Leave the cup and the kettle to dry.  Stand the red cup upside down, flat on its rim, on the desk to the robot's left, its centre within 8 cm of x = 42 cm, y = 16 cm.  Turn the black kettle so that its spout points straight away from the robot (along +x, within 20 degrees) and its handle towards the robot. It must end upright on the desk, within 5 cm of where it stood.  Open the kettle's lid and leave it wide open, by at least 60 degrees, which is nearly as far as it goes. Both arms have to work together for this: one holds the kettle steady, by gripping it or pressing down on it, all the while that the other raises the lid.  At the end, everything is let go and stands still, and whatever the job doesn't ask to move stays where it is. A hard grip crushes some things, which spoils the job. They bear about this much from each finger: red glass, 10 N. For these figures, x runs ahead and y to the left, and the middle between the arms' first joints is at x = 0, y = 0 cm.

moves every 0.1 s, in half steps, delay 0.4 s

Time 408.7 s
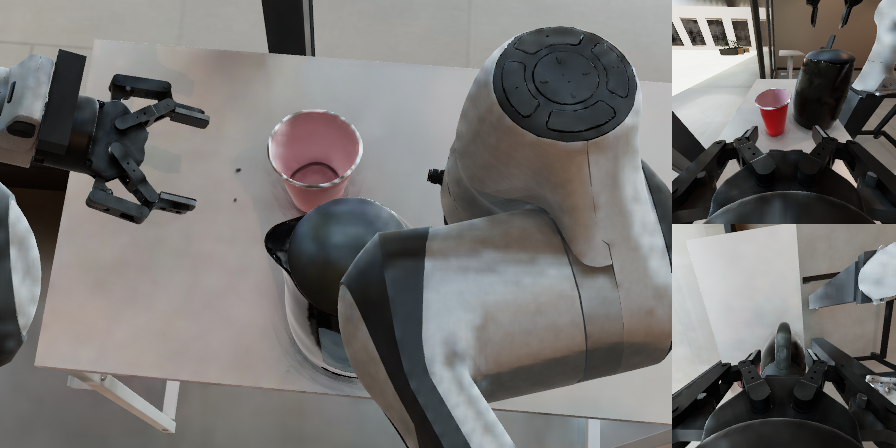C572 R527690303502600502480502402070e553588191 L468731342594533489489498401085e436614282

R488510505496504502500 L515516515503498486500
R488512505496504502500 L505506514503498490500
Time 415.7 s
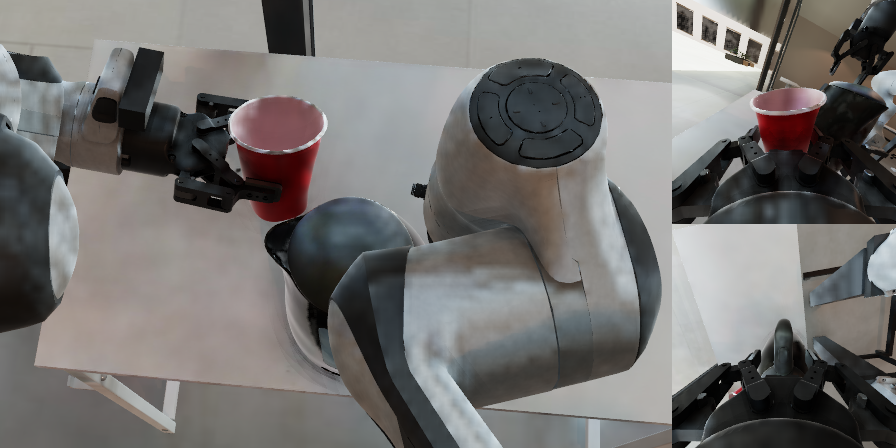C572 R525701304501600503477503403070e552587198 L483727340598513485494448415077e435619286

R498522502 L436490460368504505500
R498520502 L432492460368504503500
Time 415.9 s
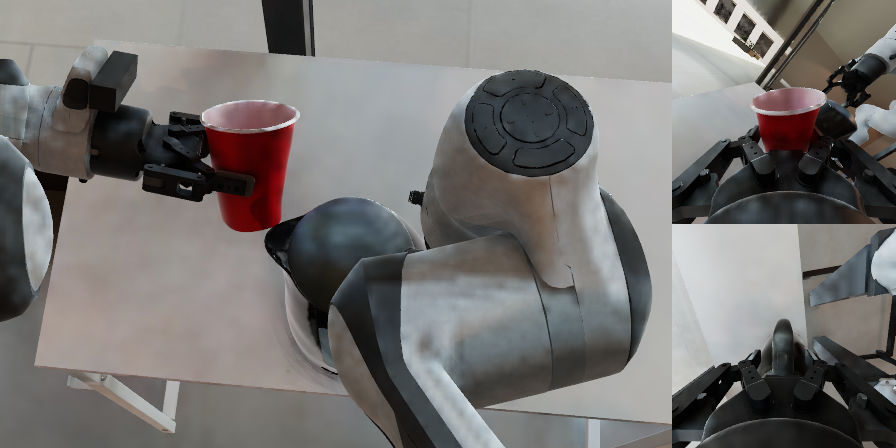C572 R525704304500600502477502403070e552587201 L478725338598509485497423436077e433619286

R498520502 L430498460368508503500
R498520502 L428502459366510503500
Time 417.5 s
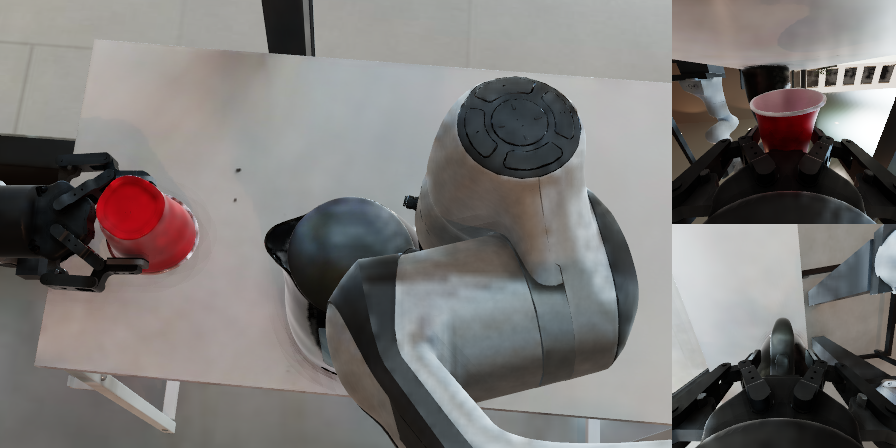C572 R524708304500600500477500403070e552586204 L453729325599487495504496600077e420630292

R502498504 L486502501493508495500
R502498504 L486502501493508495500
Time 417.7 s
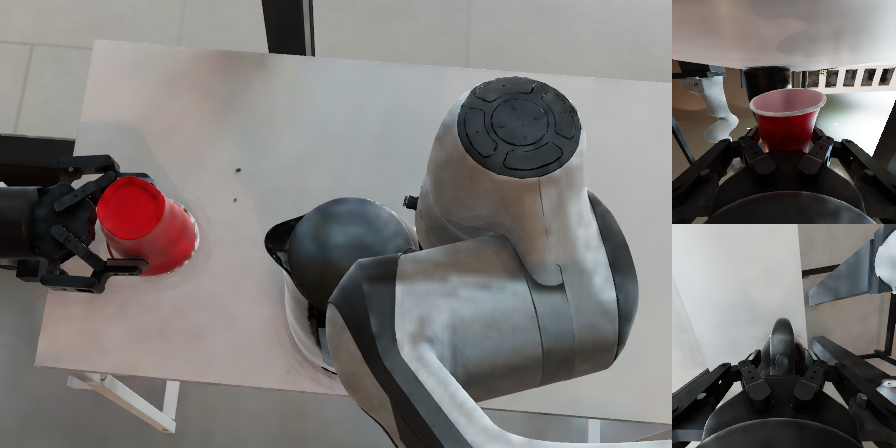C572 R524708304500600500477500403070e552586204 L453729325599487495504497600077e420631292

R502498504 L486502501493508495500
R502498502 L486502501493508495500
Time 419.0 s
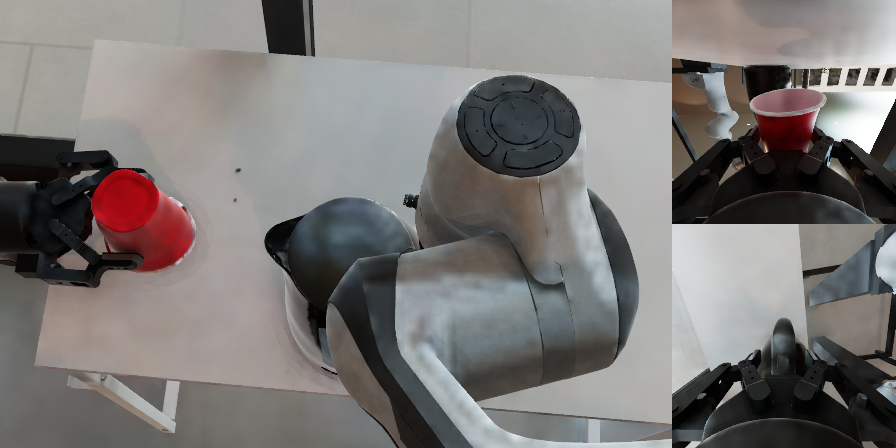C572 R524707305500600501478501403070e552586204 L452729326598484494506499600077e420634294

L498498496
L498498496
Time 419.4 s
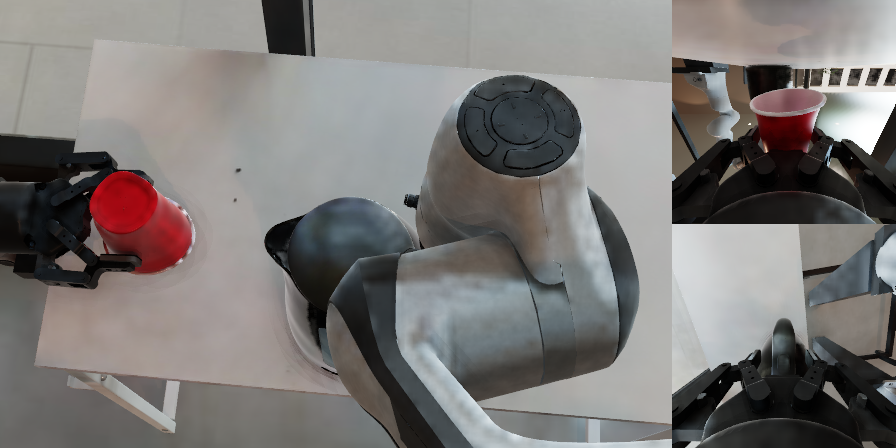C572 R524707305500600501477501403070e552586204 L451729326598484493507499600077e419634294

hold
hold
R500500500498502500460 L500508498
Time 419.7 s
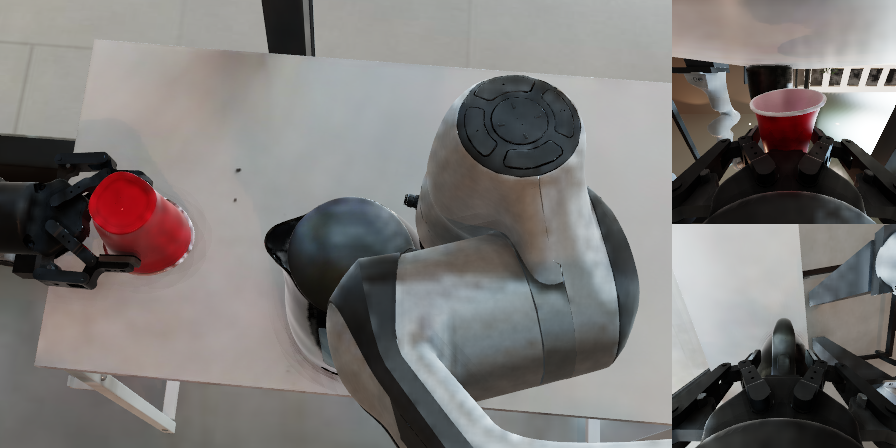C572 R524707305500600501477501403070e552586204 L451729325598484492508499600077e419634294

R500500500500502500460 L500516498504500498500
R500500500500502500460 L502532498508500495500
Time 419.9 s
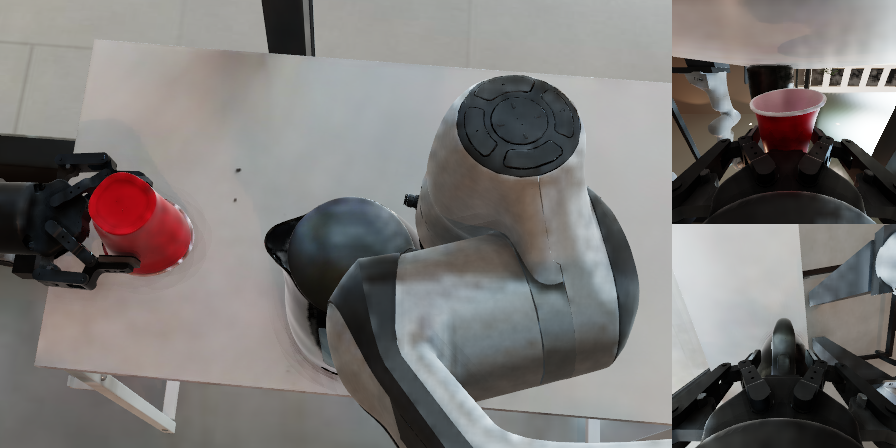C572 R524707304500600501478501403070e552586204 L451729325598484492508499600077e419634294

R500502500500500500470 L504548498511500493500
R500502500500500500484 L504554496513500493500
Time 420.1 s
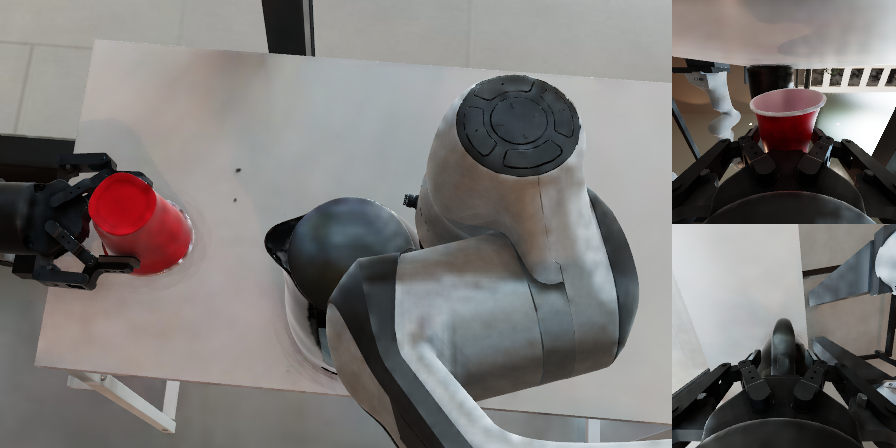C572 R524707304500600500477501403069e552586204 L451729325598484492508500600077e419634294

R500502500500500500493 L504556496513500493500
R500502500500500500493 L502548496512500495500
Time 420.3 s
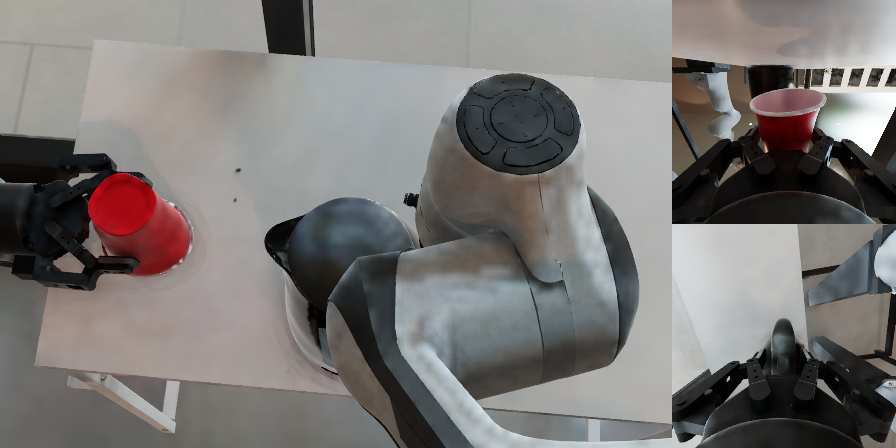C572 R524707304501600500477500403040e552586204 L451730325598484492508499600077e419635294

R500502500500500500493 L502538498508500497500
L500522500506500497508
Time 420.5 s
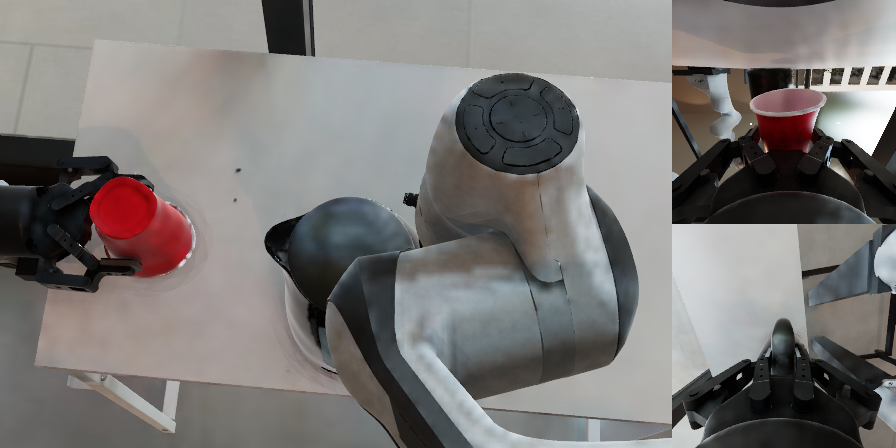C572 R524707304501600500477500403031e552586204 L451734325598482492508497600077e418639296

L500512502506500499508
L500504502506498499507
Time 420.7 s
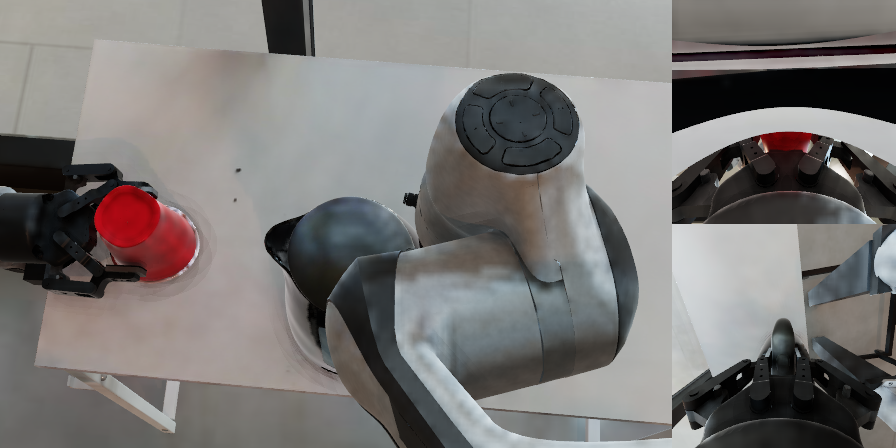C572 R524707304501600500477500403031e552586204 L451737325598481491508496600077e417642296

L502504502506498499500
L502504500506498499500
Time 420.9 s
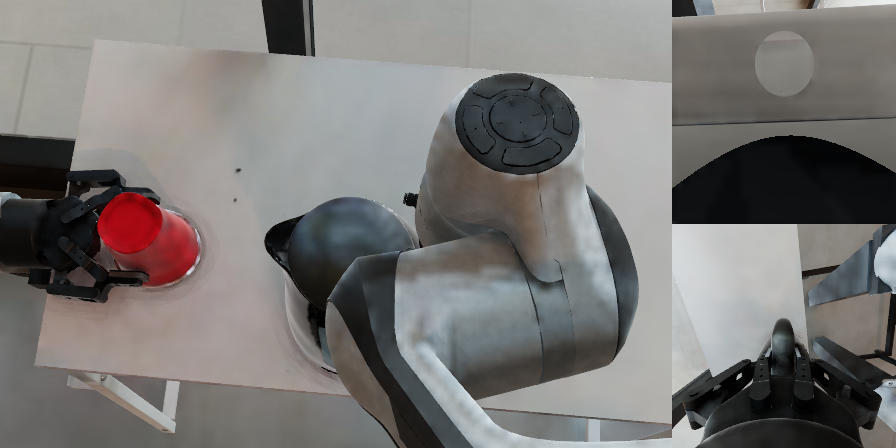C572 R524707304501600500477500403031e552586204 L451740324598481491508496600078e417644297

L502504500506498499500
L504504500506498499500
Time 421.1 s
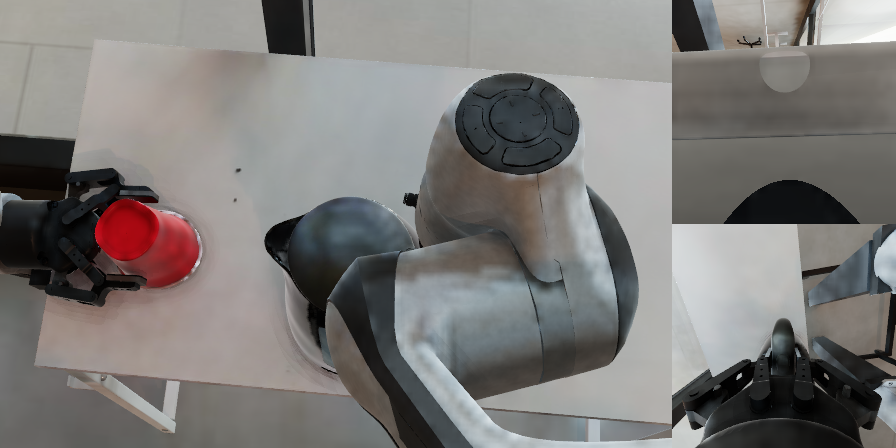C572 R524707304501600500477500403031e552586204 L451740325598481491508495600085e417645297

L504504500506498499500
L504504500506498499500
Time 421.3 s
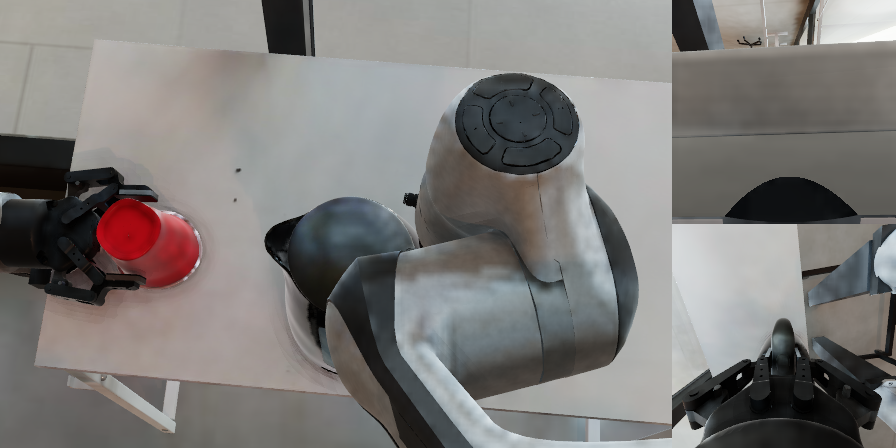C572 R524707304501600500477500403031e552586204 L451740325598481491508495600085e417645297

L504504500506498499500
L504504500506498499500
L502504500
L502504500
L500504500
L502504500
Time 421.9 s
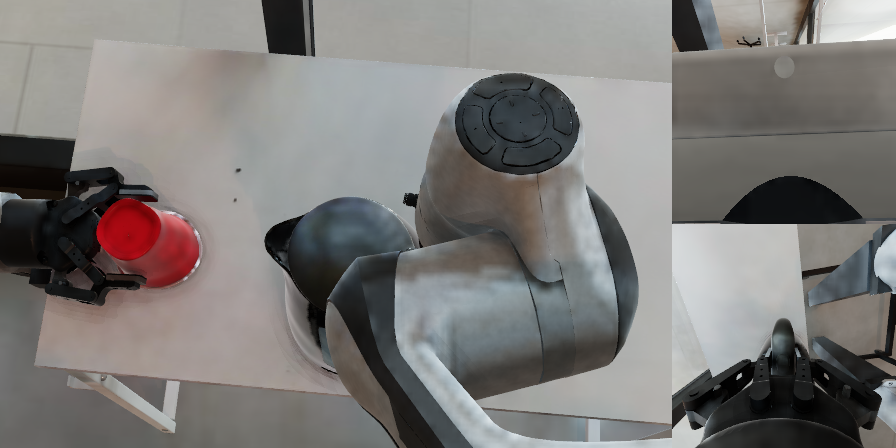C572 R524707304501600500477500403031e552586204 L451740325598481491508494599085e417645297

L502504500
L492500501
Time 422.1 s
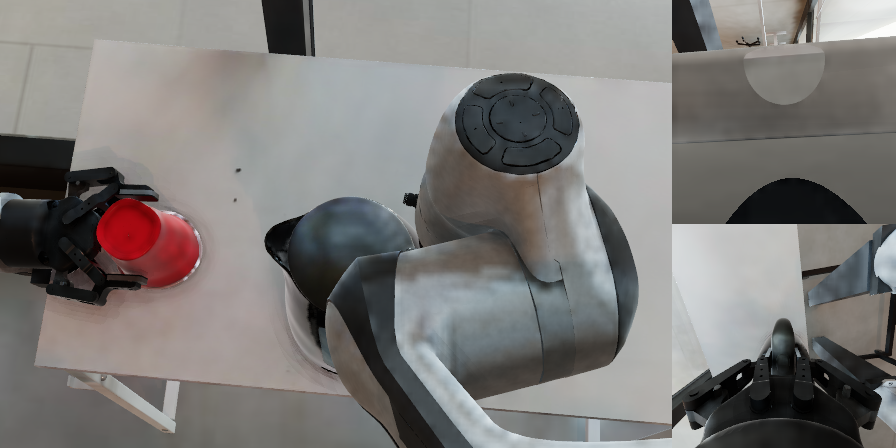C572 R524707304501600500477500403031e552586204 L451740325598480491507493599085e416645297

L482496502
L456484504
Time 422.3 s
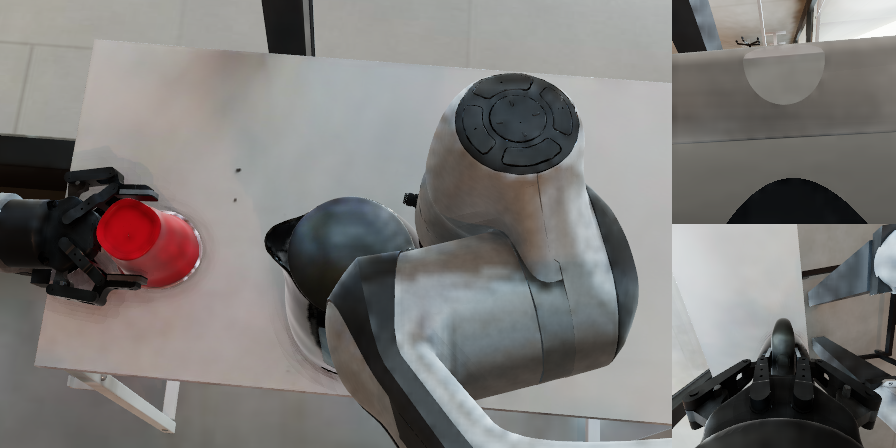C572 R524707304501600500477500403031e552586204 L451740325598480491507493599085e416645297

L434470504
L424440507512502501500
L425414509522500502500
L443384509545500504460
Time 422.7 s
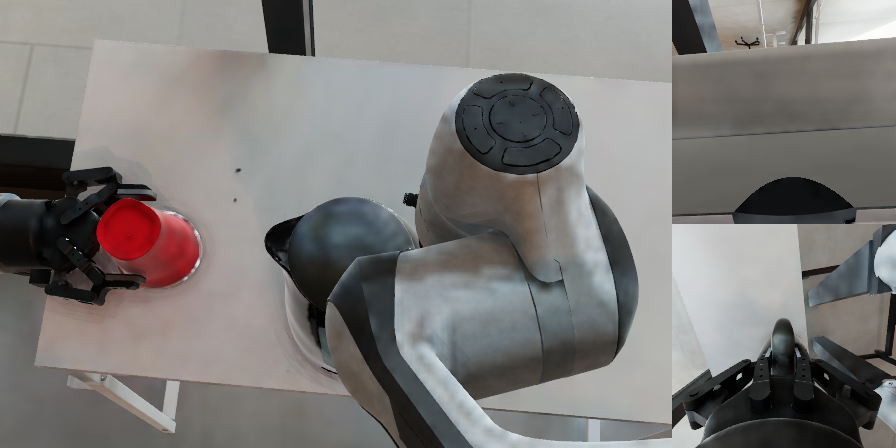C572 R524707304501600500477500403031e552586204 L450740325598480492507492599085e415645297

L463360508561500504460
L484360496583502502460
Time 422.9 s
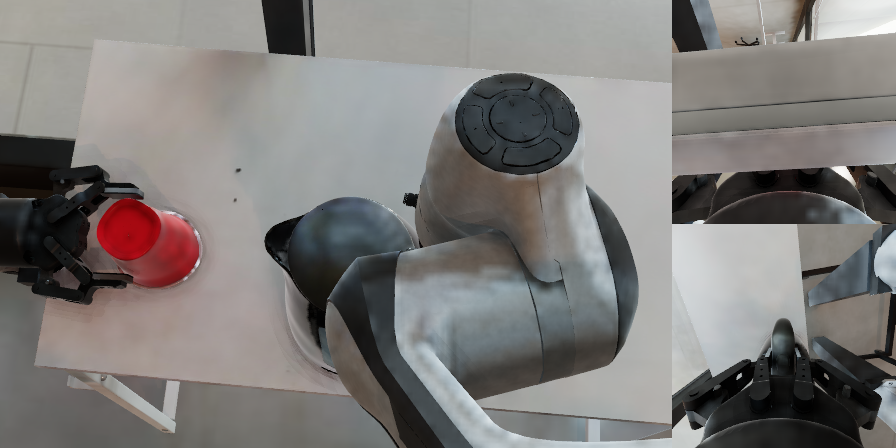C572 R524707304501600500477500403031e552586204 L443737325598480491507489599085e412644296

L498368484598502499460
L509388469610502494460
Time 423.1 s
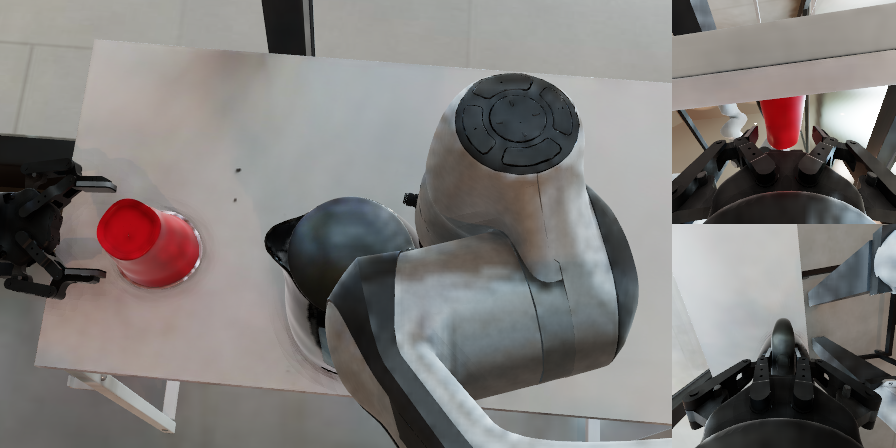C572 R524707304501600500477500403031e552586204 L437730326598481489506478597076e410640294

L514404460617500489460
L518414458619500487472
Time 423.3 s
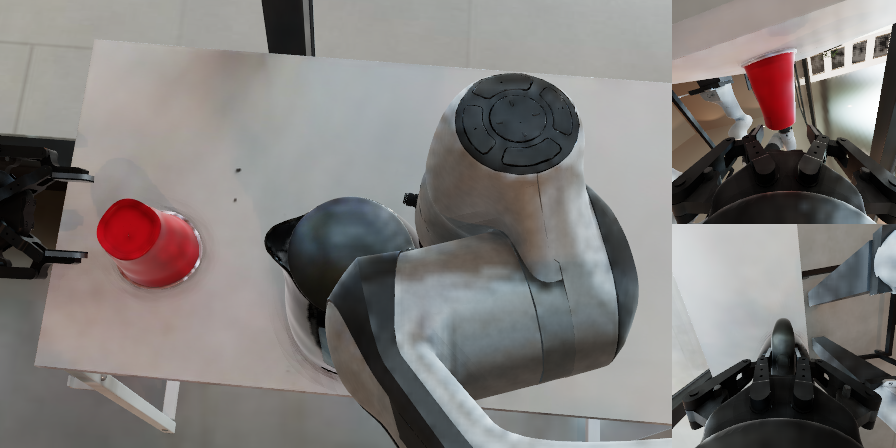C572 R524707304501600500477500403031e552586204 L435721327597484484508457590048e410633291

L520422458621498486486
L539430462623498486500
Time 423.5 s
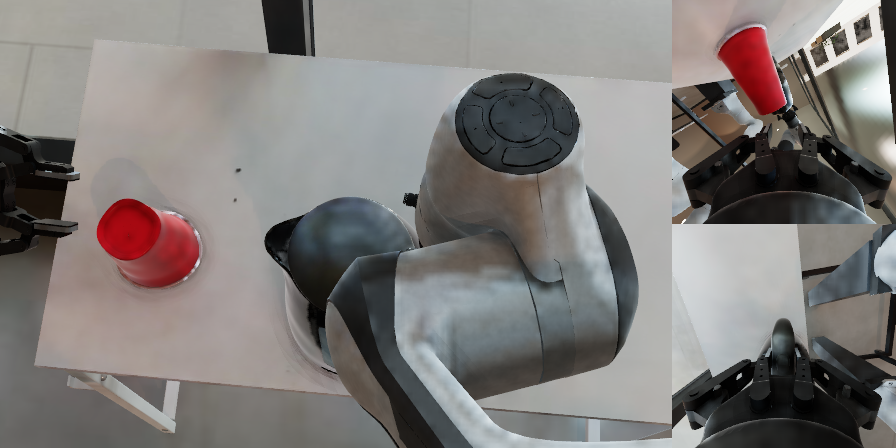C572 R524707304501600500477500403031e552586204 L434715326597487479508438578029e410629288

L555436467623500486500
L584446470623500484500
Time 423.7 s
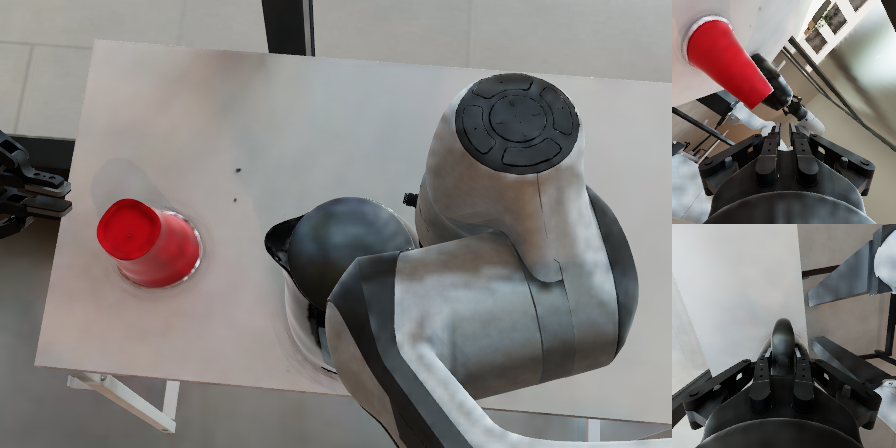C572 R524707304501600500477500403031e552586204 L434709324596489474505416555002e411623285

L604454472623502482500
L616460471623504482499
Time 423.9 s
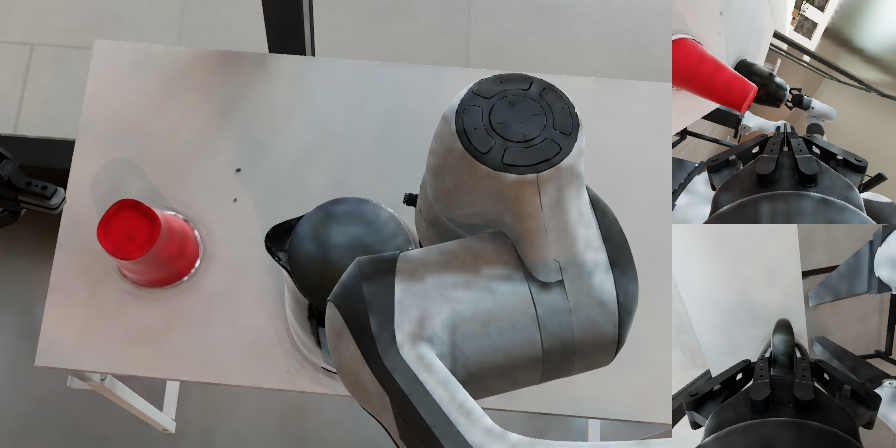C572 R524707304501600500477500403031e552586204 L435704322596493471500403525001e411618281

L620464471623504482499
L622464472623502480499
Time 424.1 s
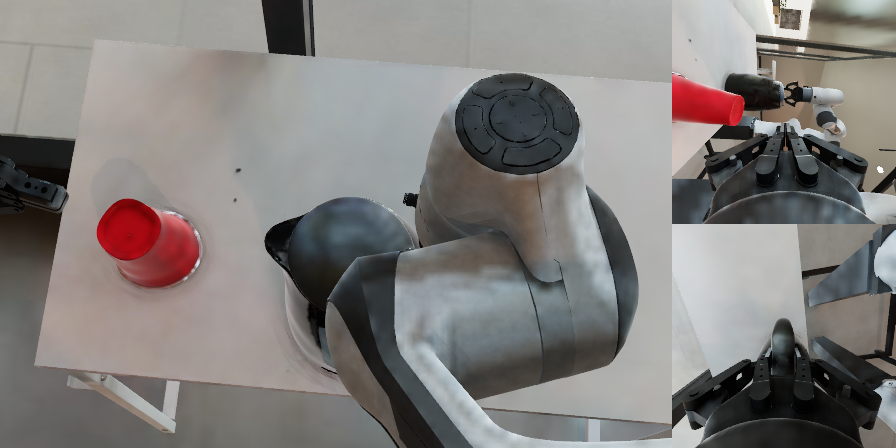C572 R524707304501600500477500403031e552586204 L438701322595498469495400492001e413613277

L622464476623500480499
L621470479613496479499
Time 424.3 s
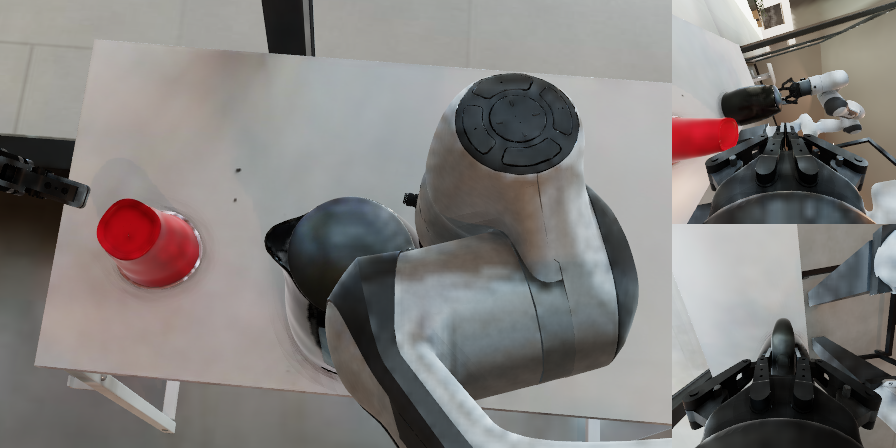C572 R524707304501600500477500403031e552586204 L445698321595502468489409461001e415608273

L616480477603494480499
L608496474582492480499
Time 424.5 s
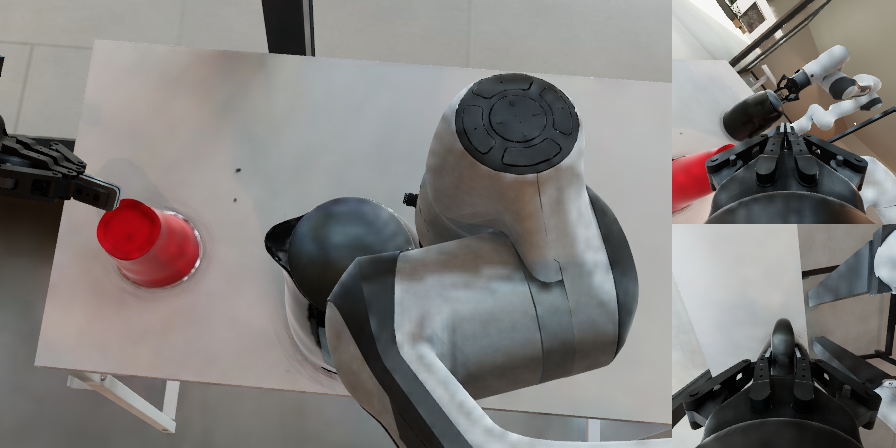C572 R524707304501600500477500403031e552586204 L453697320594507465481427434001e418604269

L600510470567490482499
L578514473547488486499
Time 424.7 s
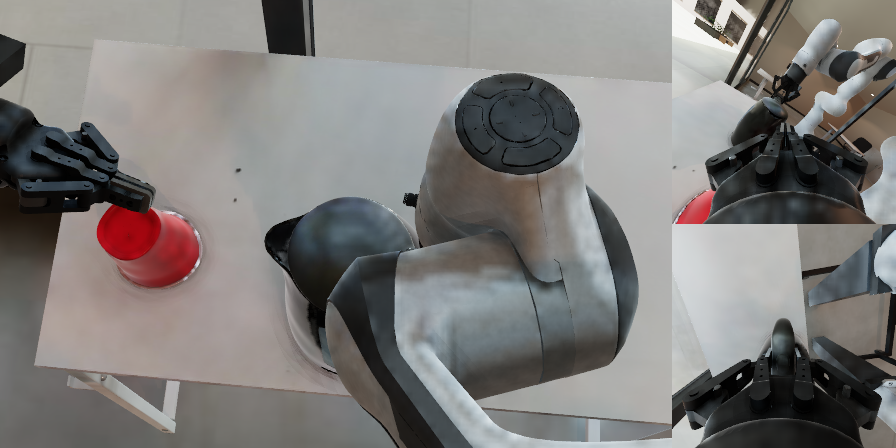C572 R524707304501600500477500403031e552586204 L461695320593512466476453415001e421600265

L560514478531488491499
L537504484518488496499
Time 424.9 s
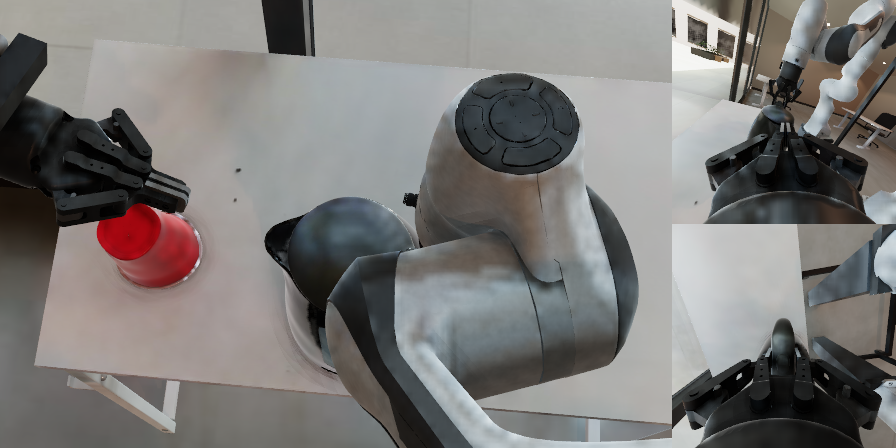C572 R524707304501600500477500403031e552586204 L469694319594514469472477407001e424597261

L523496490510488499499
L518490494504488500499
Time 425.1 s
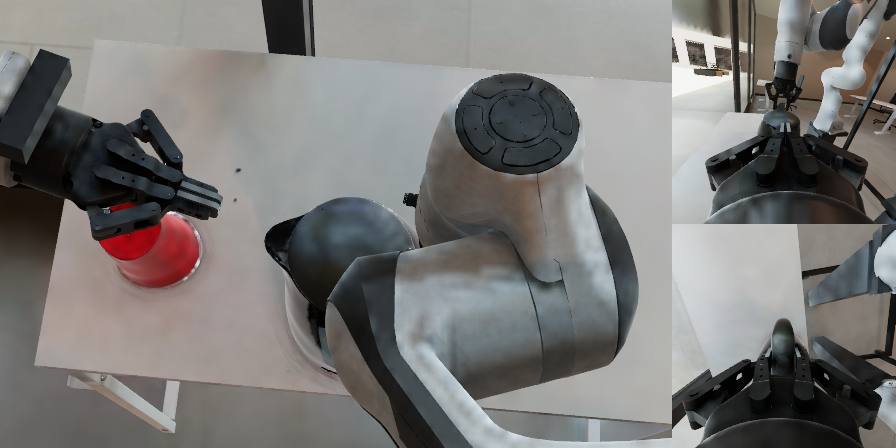C572 R524707304501600500477500403031e552586204 L476696317595514471472494404001e426596260

L516490495502488502499
L516490495500490502499
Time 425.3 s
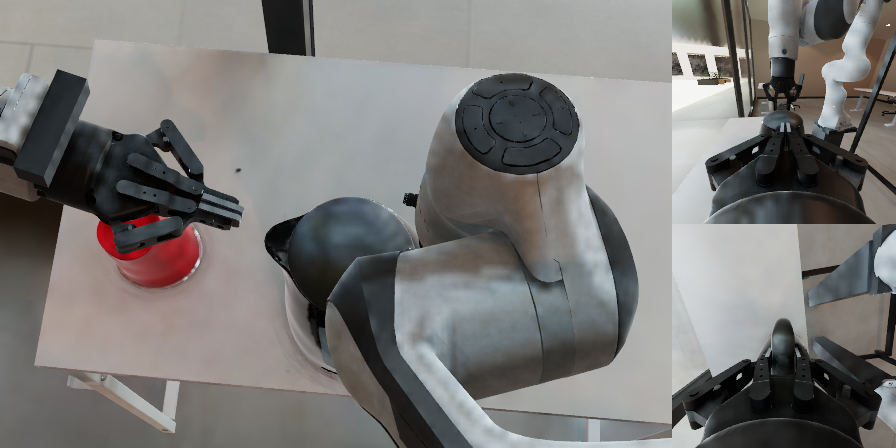C572 R524707304501600500477500403031e552586204 L478697316595513472472498404001e426596260

L515492493500490502499
L515492493500490502499
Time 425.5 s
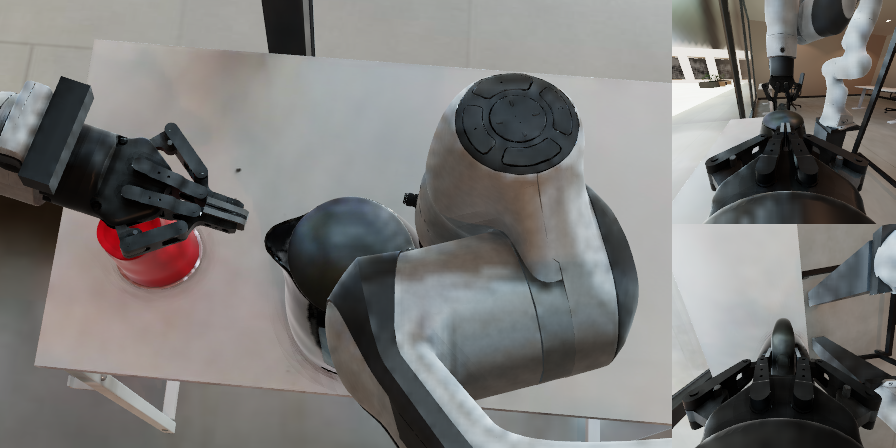C572 R524707304501600500477500403031e552586204 L478698316595513472472500404001e426596260

L515492493500490502499
L523496490500490502499
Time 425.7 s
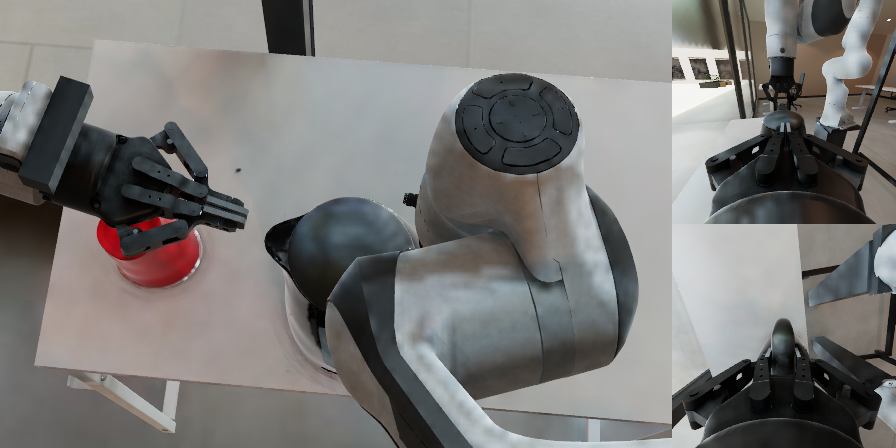C572 R524707304501600500477500403031e552586204 L478697316595514472472500404001e426596259

L529500489500488502499
L539510484500490500499
L542518482500492500499
L537516482500492500499
L529520487500494500499
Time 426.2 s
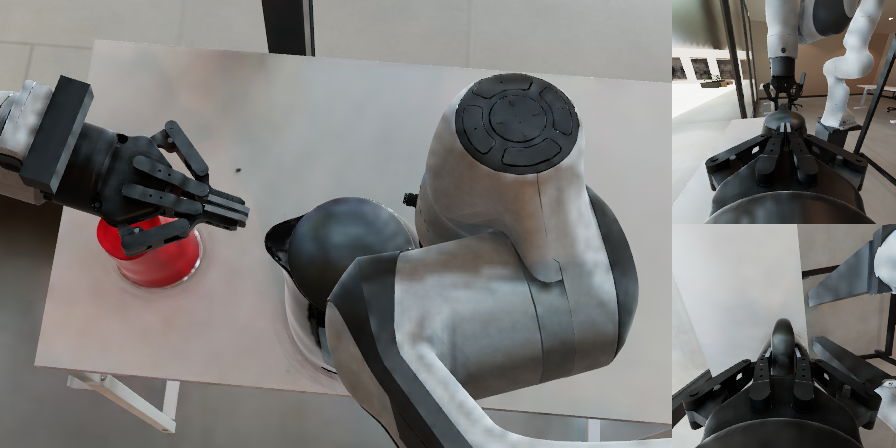C572 R524707304501600500477500403031e552586204 L479697316595514474473500404001e427596259

L519522490498494500499
L514520495498494500499
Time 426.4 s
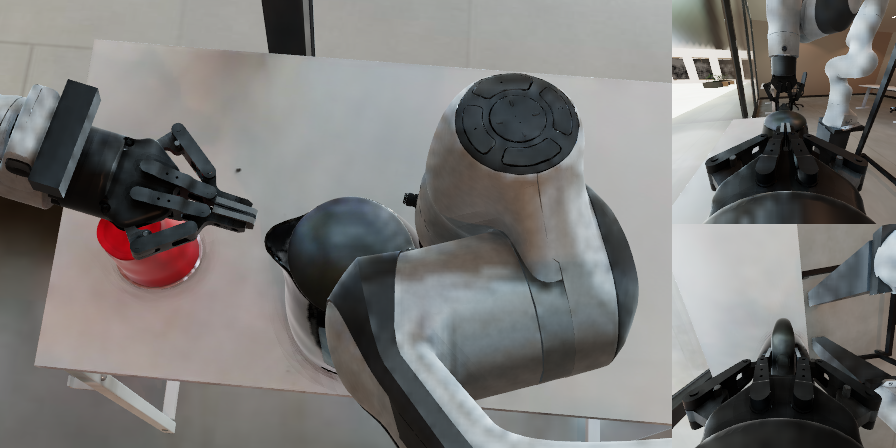C572 R524707304501600500477500403031e552586204 L482699315596514474474501403001e428596259

L514522497498492500499
L514526497498494498499
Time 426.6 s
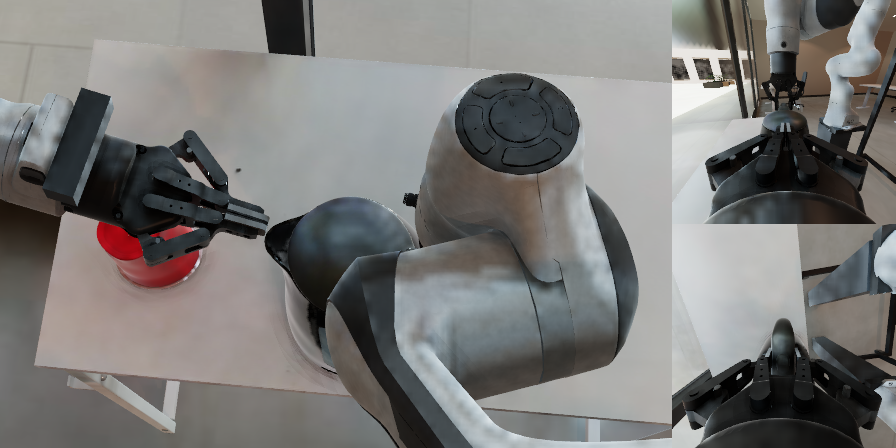C572 R524707304501600500477500403031e552586204 L483700315596514474474501403001e428596259

L516530496498494498499
L516528496498494498499
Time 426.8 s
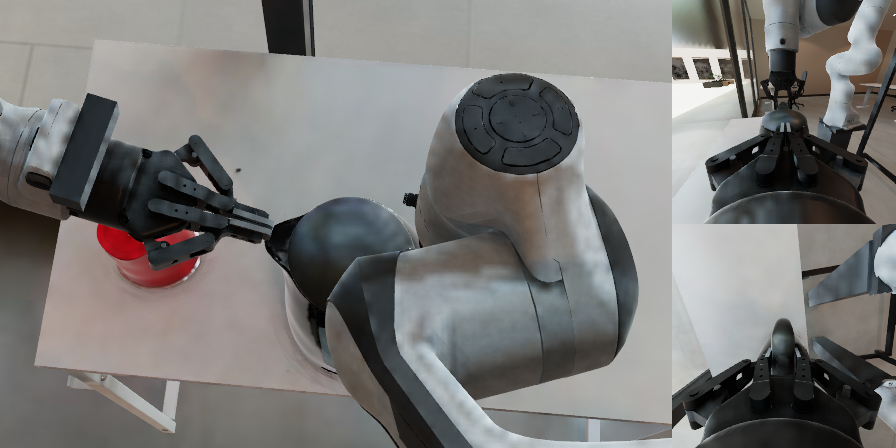C572 R524707304501600500477500403031e552586204 L483700314596515474474501403001e428596259

L516528498498494498499
L516528498498494498499
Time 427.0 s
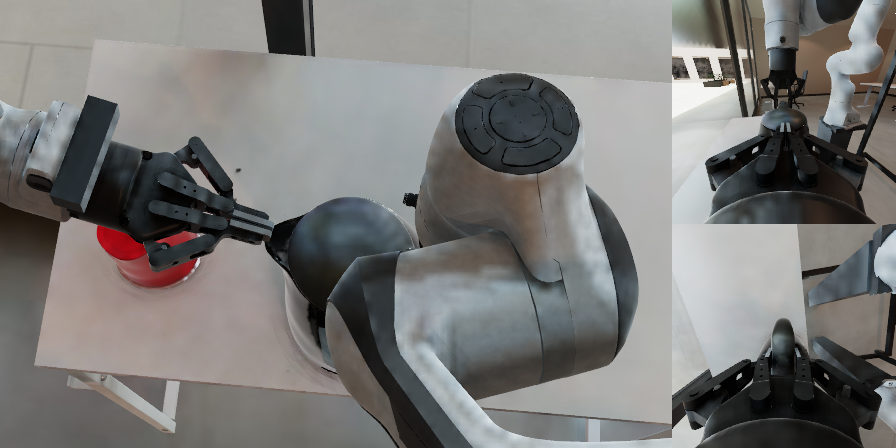C572 R524707304501600500477500403031e552586204 L483701314596515475475501403001e428596259

L516524498496494498499
L516524498496494498499
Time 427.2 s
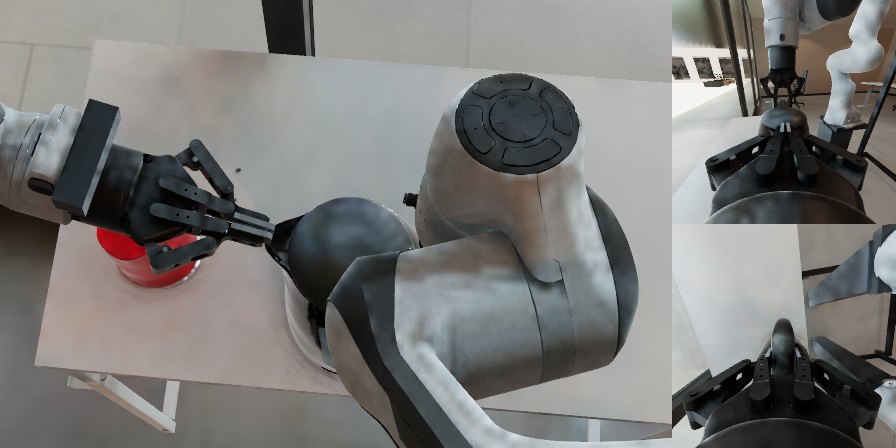C572 R524707304501600500477500403031e552586204 L484702314596515475475501403001e428596260

L516524498496494498499
L514524499496494498499
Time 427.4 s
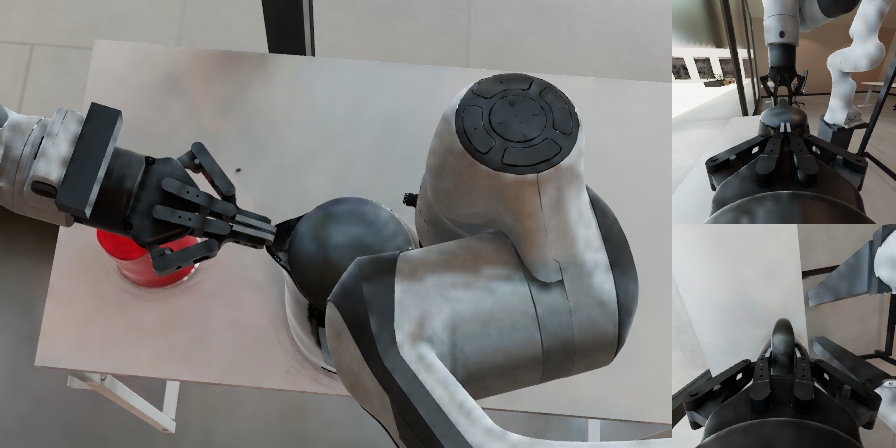C572 R524707304501600500477500403031e552586204 L484703314596515475475502403001e428596260

L514524499496494498499
L514524499496496498499
L514524499496496498499
L514524499496494498499
L518524498496496498499
L522522498496496498499
L528522495496496498499
L534520495496496498499
R494502503 L537518492496494498499
R490502503 L537516492496494500499
R486502503 L537516490496494500499
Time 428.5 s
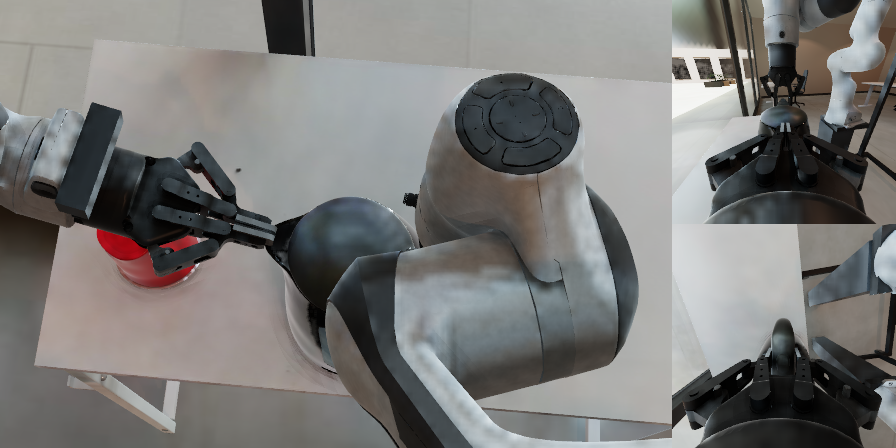C572 R524707304501600500477500403031e552586204 L484703314596515475475502403001e428596260

R480502506 L539514488
R476502506 L543514486
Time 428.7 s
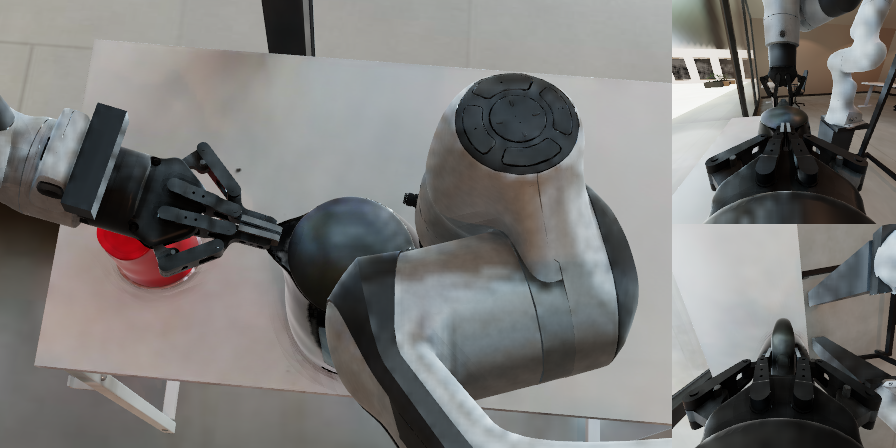C572 R524707304501600500477500403031e552586204 L486703314596514475475502403001e429596260

R474502506 L545512484
R474502504 L545504484
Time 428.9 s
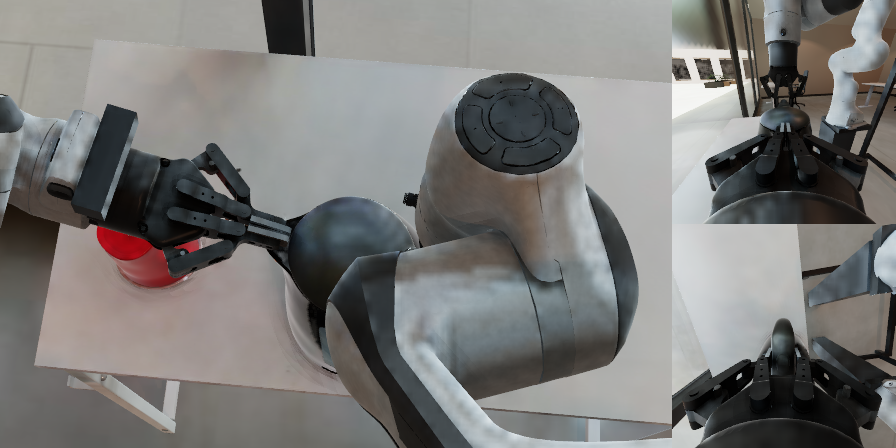C572 R525707304501600500477501403032e552586204 L487703314596514476475501403001e429596260

R472502505 L544496482
R472502505 L544488482
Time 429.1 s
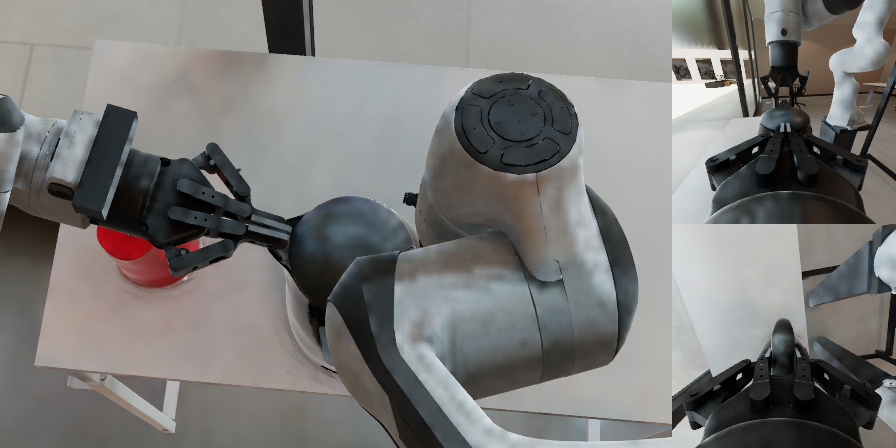C572 R525707305501600500476501403032e552586205 L487703314596514476476501403001e429596260

R472502505 L544478480
R472502505 L544470480
